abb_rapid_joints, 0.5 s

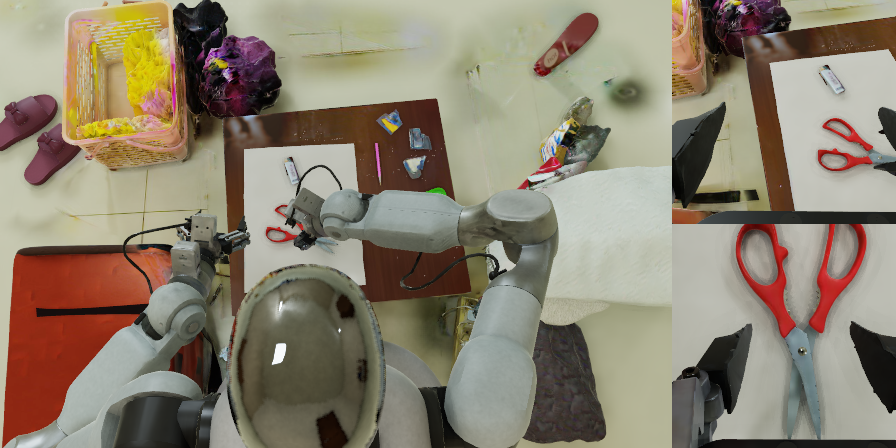R joints 7 66 -76 87 78 -39 13, 443 62 52, 19 36 -91, 88 -48 0, 61. L joints 83 -39 -19 -136 -59 31 -38, 418 217 258, 80 -11 -59, -14 -99 -1, 92. Camera 11 -30 1397, 31 0 -95, -3 -100 -1
T_ROB_R: MoveAbsJ [6.8,66.2,-75.9,87.0,77.8,-39.2,12.5], vmax, fine, tool0;
T_ROB_R: g_MoveTo 60.8;
T_ROB_L: MoveAbsJ [82.7,-39.3,-19.0,-136.0,-58.7,30.9,-37.9], vmax, fine, tool0;
T_ROB_L: g_MoveTo 92.2;

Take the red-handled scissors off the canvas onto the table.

T_ROB_R: MoveAbsJ [10.1,68.7,-82.7,84.0,80.3,-34.3,10.5], vmax, fine, tool0;
T_ROB_R: g_MoveTo 59.8;
